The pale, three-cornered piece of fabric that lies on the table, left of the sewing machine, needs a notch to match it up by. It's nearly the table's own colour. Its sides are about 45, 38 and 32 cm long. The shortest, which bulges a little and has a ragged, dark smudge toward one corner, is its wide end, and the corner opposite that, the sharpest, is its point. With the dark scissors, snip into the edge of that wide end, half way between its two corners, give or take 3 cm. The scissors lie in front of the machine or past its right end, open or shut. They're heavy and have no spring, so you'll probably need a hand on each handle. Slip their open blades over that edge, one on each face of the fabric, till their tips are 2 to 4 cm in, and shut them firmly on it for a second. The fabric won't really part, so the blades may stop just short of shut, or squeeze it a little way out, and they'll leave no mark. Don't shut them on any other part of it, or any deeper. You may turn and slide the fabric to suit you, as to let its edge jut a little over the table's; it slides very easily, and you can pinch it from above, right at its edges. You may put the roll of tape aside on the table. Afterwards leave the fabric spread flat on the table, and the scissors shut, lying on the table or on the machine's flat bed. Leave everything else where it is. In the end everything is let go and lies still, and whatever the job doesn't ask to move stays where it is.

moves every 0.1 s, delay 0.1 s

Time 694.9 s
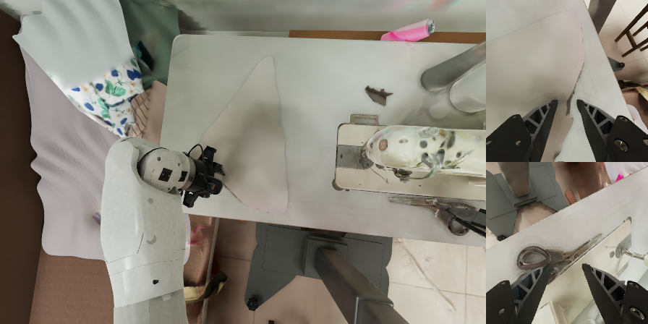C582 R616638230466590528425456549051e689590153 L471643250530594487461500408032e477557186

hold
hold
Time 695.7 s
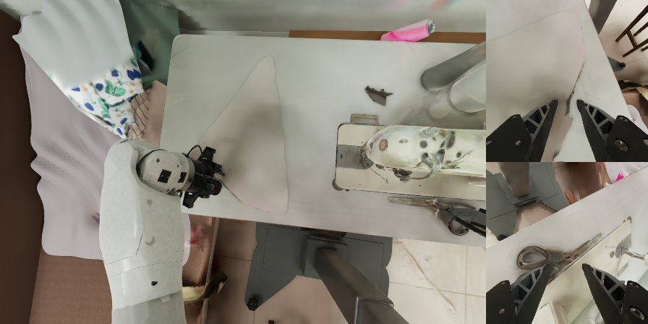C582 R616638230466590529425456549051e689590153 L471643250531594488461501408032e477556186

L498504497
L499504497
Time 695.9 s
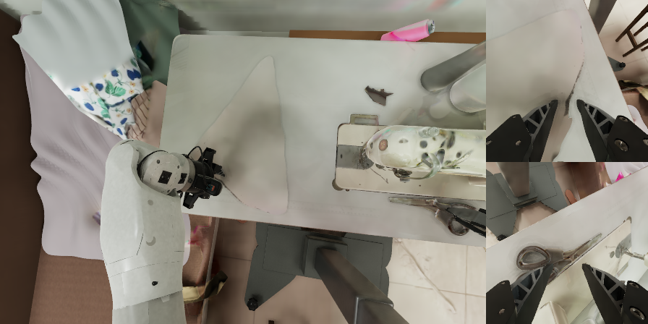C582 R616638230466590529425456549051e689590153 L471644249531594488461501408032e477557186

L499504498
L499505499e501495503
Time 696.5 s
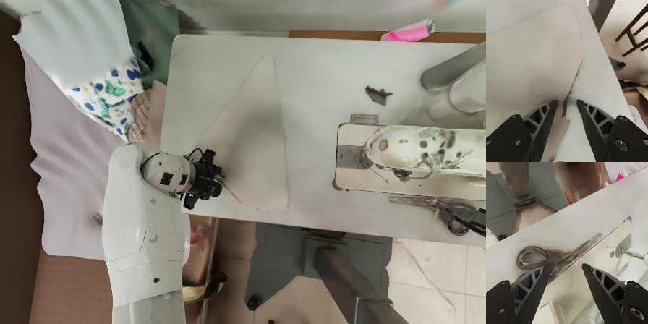C582 R616638230466590529425456549051e689590153 L471646249531594488461501408032e477556187

L500504499
L500504500
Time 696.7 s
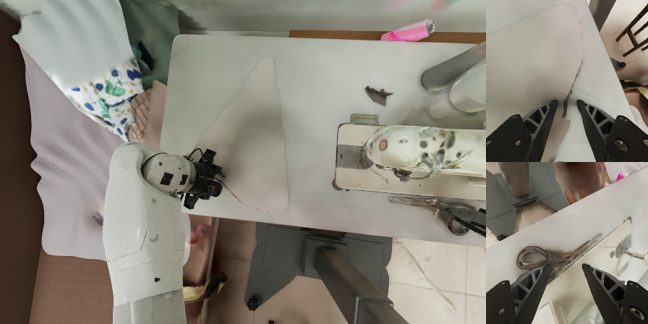C582 R616638230466590529425456549051e689590153 L471646249531594488461501408032e477556187

L500504499
L500500500
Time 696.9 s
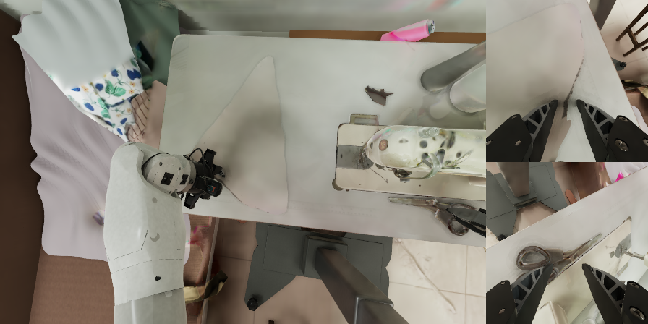C582 R616638230466590529425456549051e689590153 L471646249531594488461501408032e477556187

hold
hold
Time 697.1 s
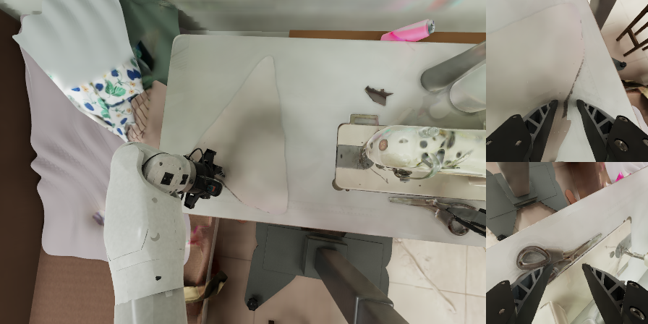C582 R616638230466590529425456549051e689590153 L471646249531594488461501408032e477556187

hold
L500501500500500500468
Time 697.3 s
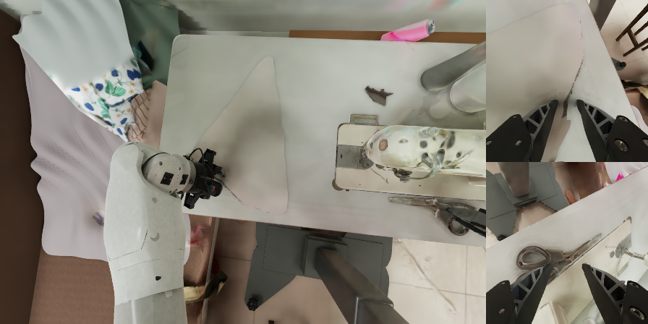C582 R616638230466590529425456549051e689590153 L471646249531594488461501408032e477556187

L500501500500500500468
L500501500500500500481
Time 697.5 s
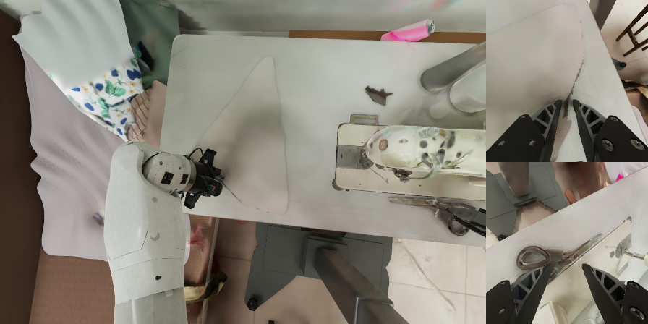C582 R616638230466590529425456549051e689590153 L471646249531594488461501408015e477556187

L500501500500500500490
L500501500500500500490
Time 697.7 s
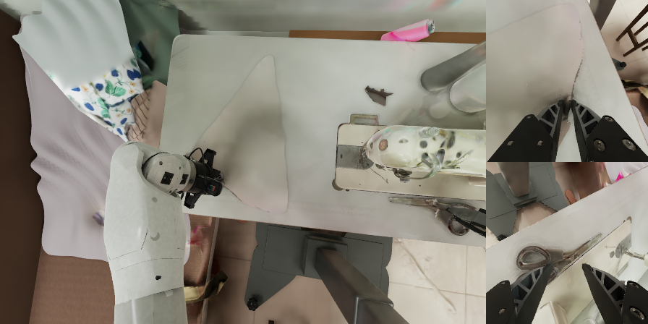C582 R616638230466590529425456549051e689590153 L471646249531594488461501408010e477556187

L500501500500500500490
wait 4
R500502498496500494500
R500503496492499489500
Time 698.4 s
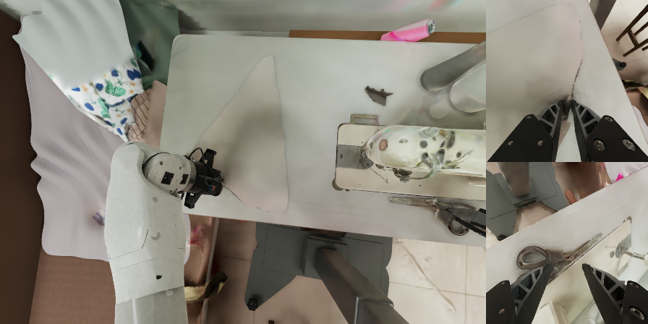C582 R617639229470592526423460550051e688591156 L471647249531594488461501408010e477556187

R498503496489499486500
R499504496486500483500e495475560
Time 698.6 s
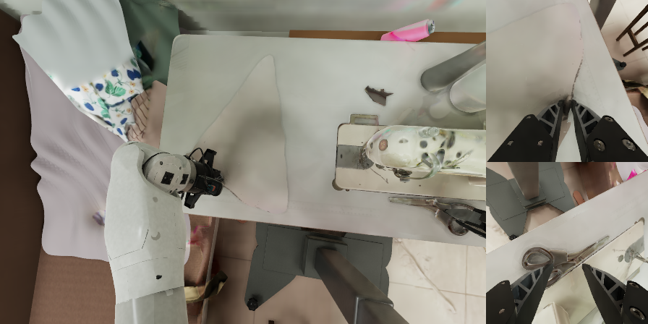C582 R617639229476595520420469551051e686592160 L471647249531594488461501408010e477556187

R498506496486500483500e504448574
R508508500488499480500
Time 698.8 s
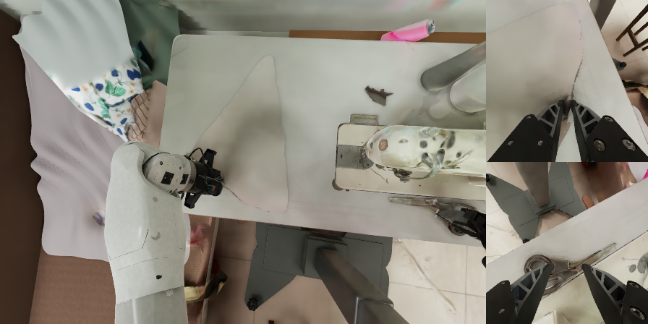C582 R614641226489599506417487555051e684584176 L471647249531594488461501408010e477556187

R507511502493499487500
R504512503499499495500e497482517
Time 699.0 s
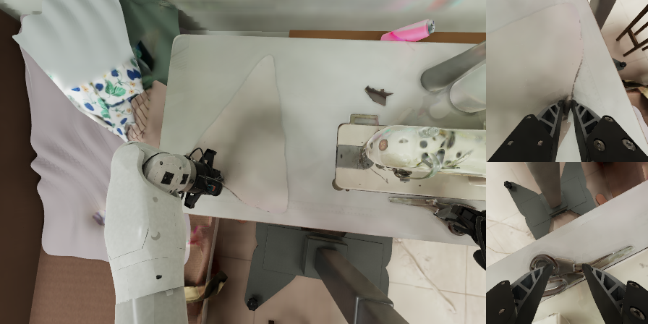C582 R616643227499600500416499554051e684577185 L471647249531594488461501408010e477556187

R502510500e503486508
R503505500
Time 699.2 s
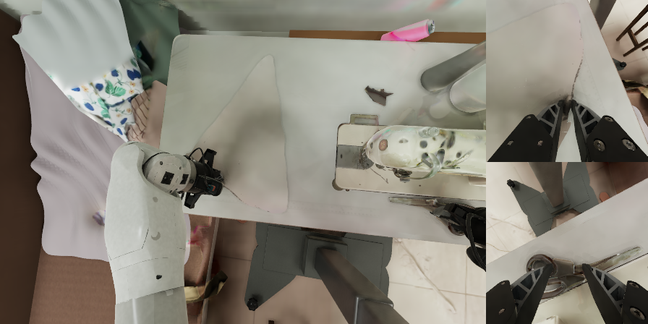C582 R616645226499600501416499554051e683574187 L471647249531594488461501408010e477556187

R502503500
R501503499
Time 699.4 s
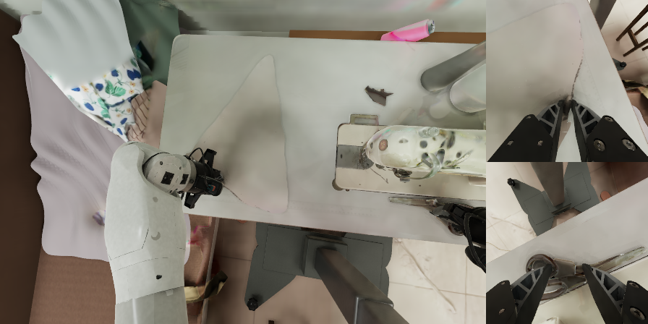C582 R616646227500600501416499554051e684573188 L471647249531594488461501408010e477556187

R501502499499500500460e502489506
R501502499499500500460e502489506
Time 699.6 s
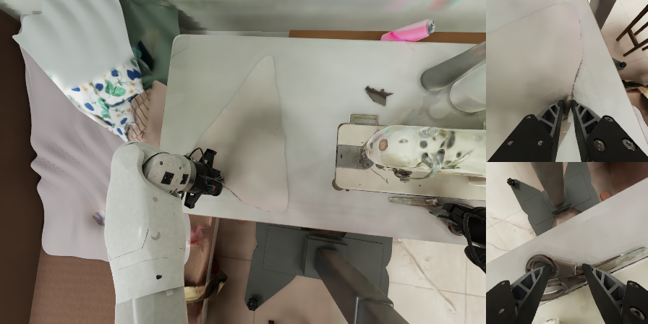C582 R615646226499600500416499554039e684572188 L471647249531594488461501408010e477556187

R504501500500501499461
R503501500500501499464
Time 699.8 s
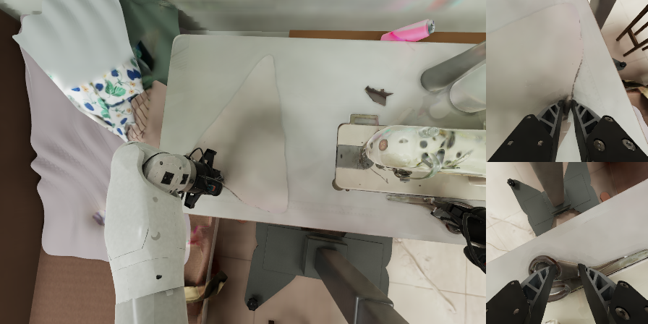C582 R615646227499600500416499554037e684571189 L471647249531594488461501408010e477556187

R502501499500501499464
R502501499500500500464
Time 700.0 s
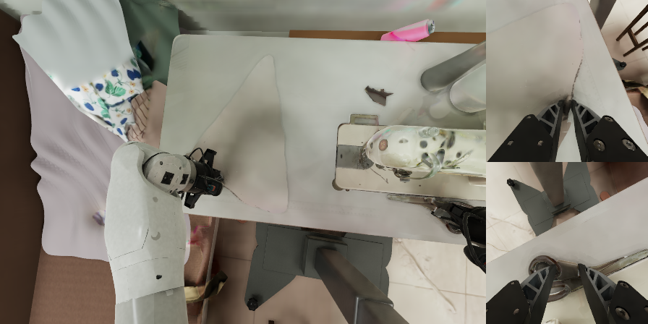C582 R616646227499600501416499554037e684571189 L471647249531594488461501408010e477556187

R502501499
hold
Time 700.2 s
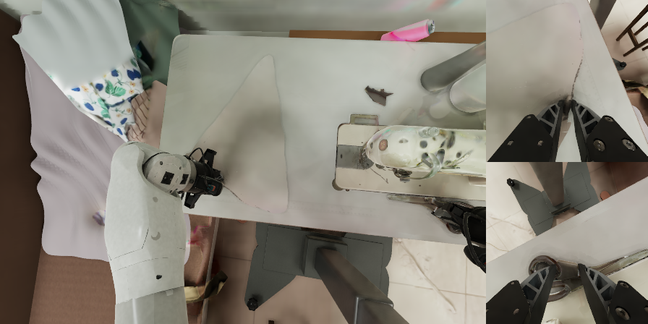C582 R616646227499600501416499554037e684570189 L471647249531594488461501408010e477556187

hold
hold
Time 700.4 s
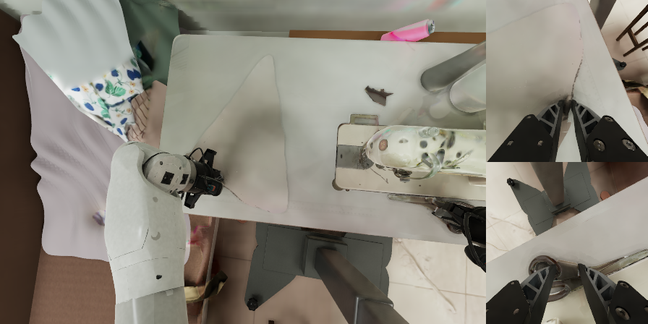C582 R616646227499600501416499554037e684570189 L471647249531594488461501408010e477556187

R499495496501500505490 L502497501500498500490
R498489493502499511490 L504495503
R497480490504498518490 L508494506501495500490
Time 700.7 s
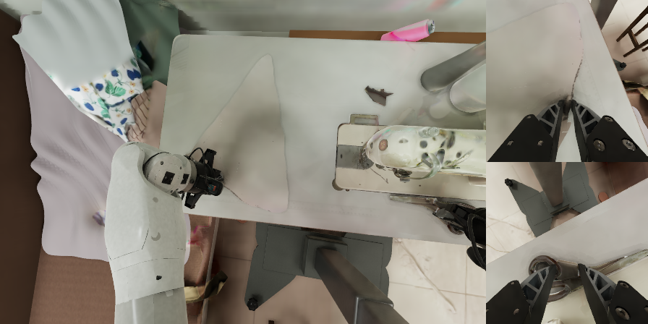C582 R616646226495600501416495554037e687570186 L471646249531594488463500407010e477556187

R495473490507497523490e538481460 L511493510501493499490
R492470488506498525490e534480457 L515494513501491498490
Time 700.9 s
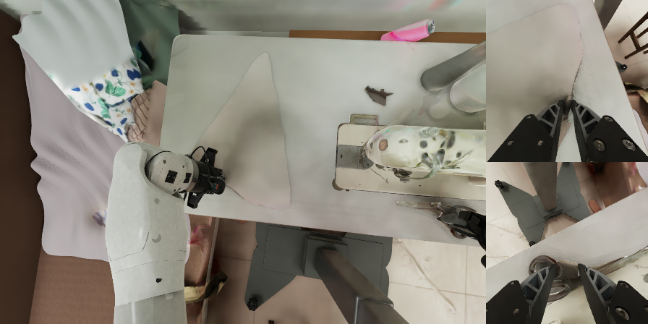C582 R616640223477597506418477552037e695566177 L473646250531594490468500405010e477555186

R489470487503499525490 L517496515500490499490
R483471489497502524490 L519498516500490498490
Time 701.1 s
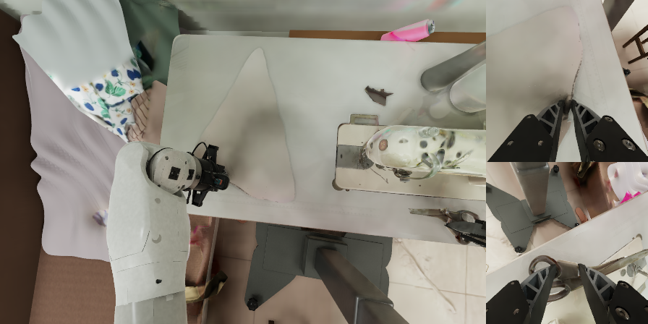C582 R613635220459591508423461550037e701563169 L476645253532594492475500403010e477555187

R478472491492504522490 L520497518501490496490
R472474495488505520490 L518497517501489496490
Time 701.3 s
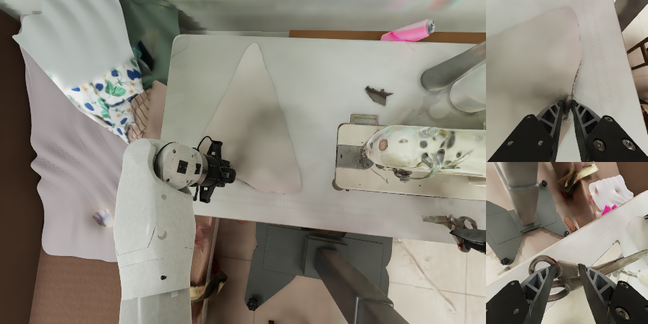C582 R610631218448586505429454554037e702561165 L479645255534594493481500402010e477556187

R471476498485506518490 L517498516500489496490
R468477498484506517490 L518497516500490496490
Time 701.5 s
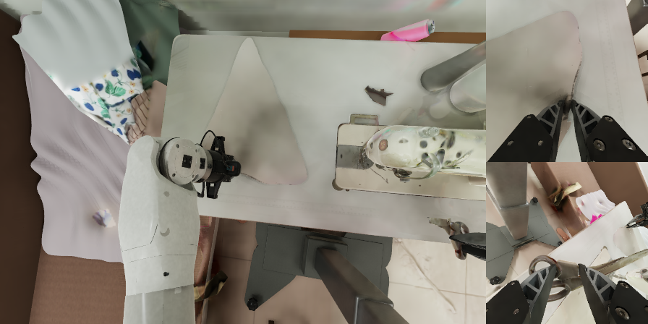C582 R603625216435576497440451563037e702562166 L484645259538593497491500400010e478556189

R468477498484506517490 L518495517500490497490
R468477497484506518490e491518506 L515489515501491497490
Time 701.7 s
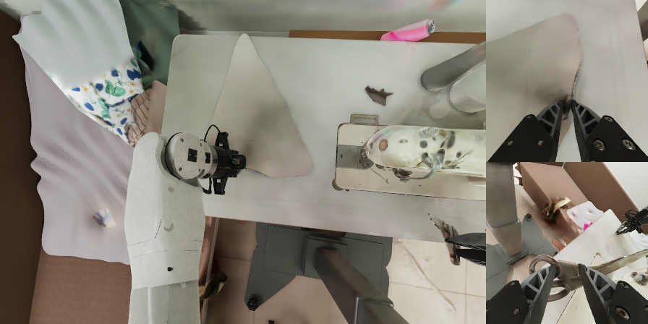C582 R596621215426567492449453572037e701564167 L487645262539592499498500400010e479556189

R468477498483505518490e490520505 L515483514501493497490
R468477496483505518490 L512479513501493498490
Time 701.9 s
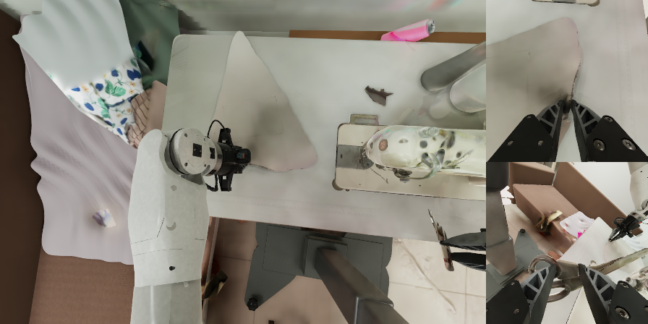C582 R590617214417555487458456580037e699568169 L490642264541591502504500400010e479556189

R468478497483506517490 L512478512501494498490
R468477497483506517490 L510480510501496498490
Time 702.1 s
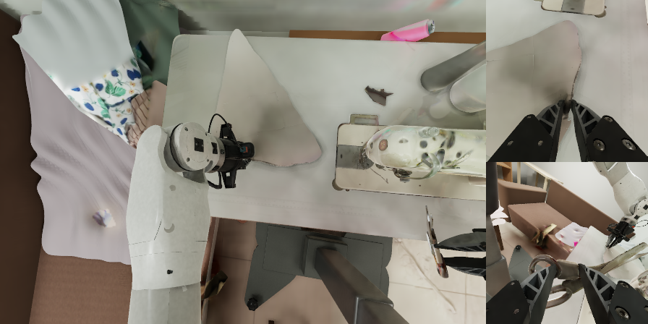C582 R585614213412546485465460585037e697570169 L492639266542591503507500400010e478555189

R468477497483506517490 L508483508501497499490
R468478497483506517490 L505487505501497500490
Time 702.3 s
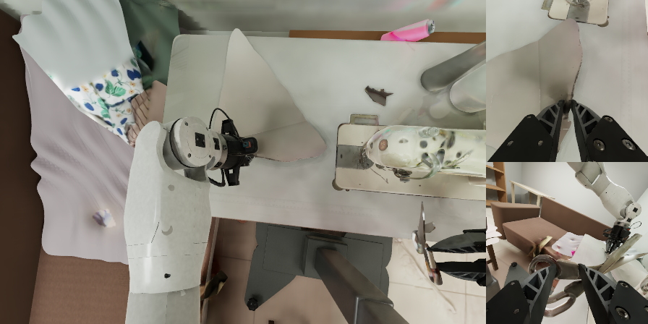C582 R577609212406530484475470592037e695575170 L494635268542591505511500401010e478554189

R467479497482506517490 L504489504
R463481499481506515490e478531499 L502493503
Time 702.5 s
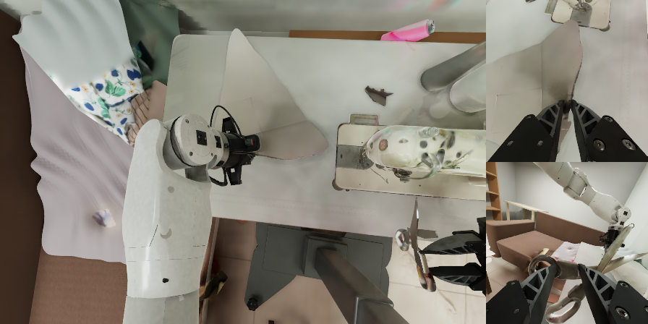C582 R570605212402516485482479596037e692579171 L495634268542591506512501401010e478553188

R460484500480506514490e474534498 L501496503
R454487504479507512490 L500497501
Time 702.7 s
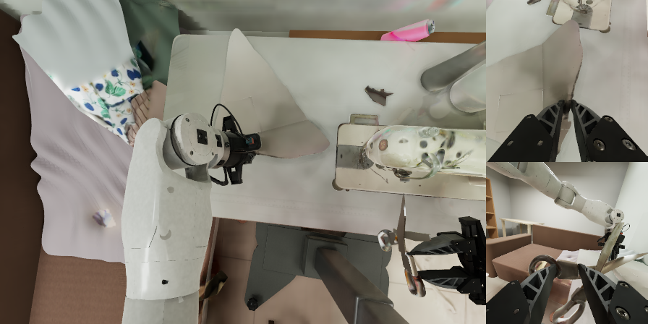C582 R562602212401504488487492599037e686585171 L495633268542591506512501401010e478553188

R451494507478507508490 L500497501e500494502
R446501509477505504490 L500497501e500493502
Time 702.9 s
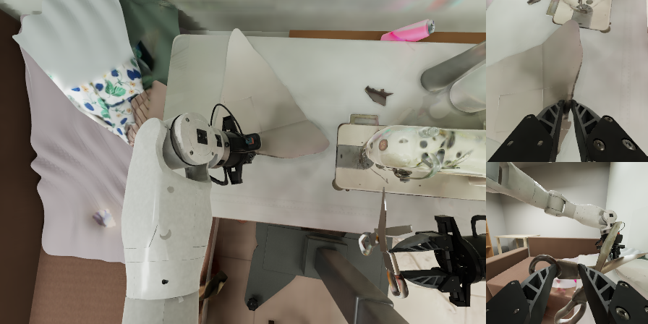C582 R552601213400497493493507599037e679591173 L495633268542590506512501401010e478553188

R444507512476504500490 L499497501
R443509515477504499490e446526506 L500499501
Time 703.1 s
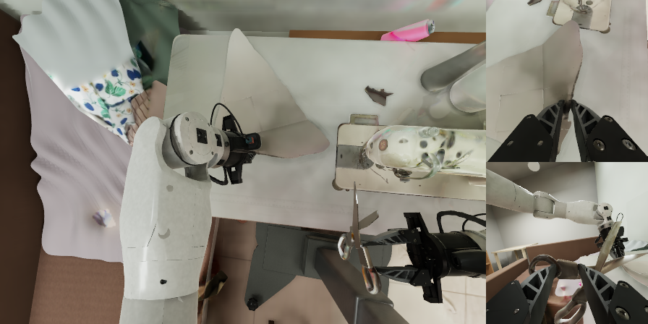C582 R544603215400496496495521598037e673595174 L495633269542591506512501401010e478552189

R443510515477504498490e443524502
R443509517476505499490
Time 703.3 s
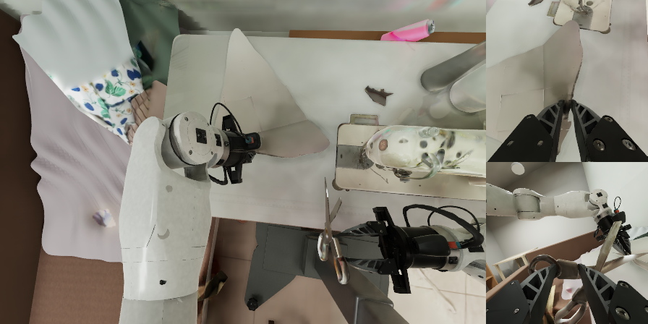C582 R529607218400498499498542591037e659601176 L495633269542591506512501401010e478552189

R443509518477504499490
R443511517477504498490
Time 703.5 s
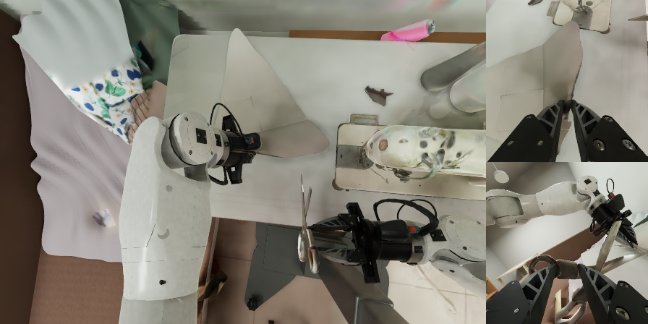C582 R521609221400499502501553585037e650603177 L495633269542590506512501401010e478552189

R443511518477504497490
R447511519482510495490e441500492
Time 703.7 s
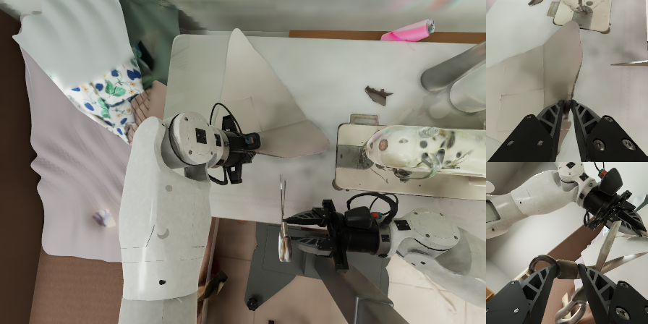C582 R509612224400501504504567574037e638604178 L495633269542590506512501401010e478552189

R450513521487515493490e445499485
R465512520493516493490
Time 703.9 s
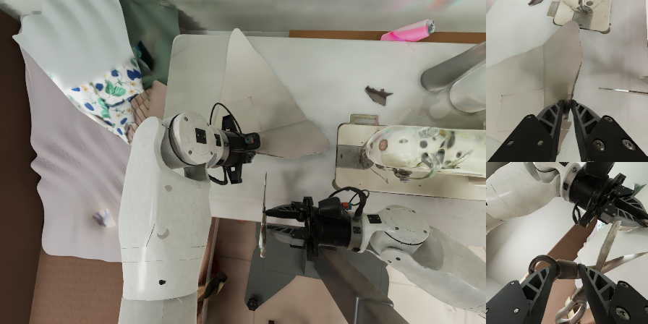C582 R496617229401509514516576563037e625604177 L495633269542590506512501401010e478552189

R477511521498516492490
R493506526500511496490
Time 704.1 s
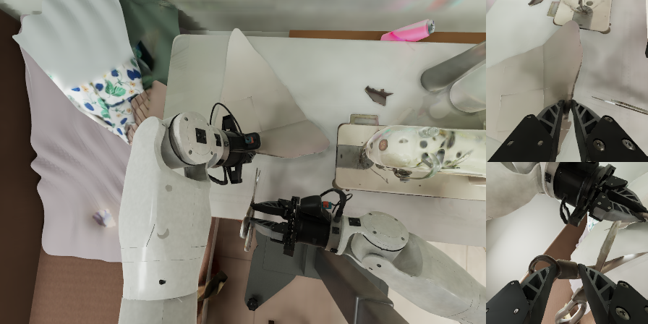C582 R492620232404515522525575561037e619603175 L495633269542590506512501401010e478552189

R501500527500504500490
R507499531
